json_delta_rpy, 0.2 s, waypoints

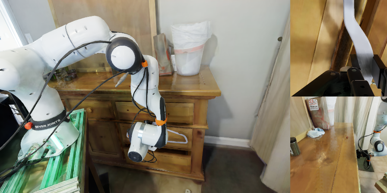R 466 159 -259, 54 81 -21, -9 30 95, 20. Camera 230 -579 348, 25 86 -45, 94 -33 -11

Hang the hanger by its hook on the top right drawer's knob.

{"arm": {"position": {"x": -3.8, "y": 7.8, "z": -12.5}, "rotation": {"roll": -0.5, "pitch": -0.7, "yaw": 0.6}, "grip": 0.01}}
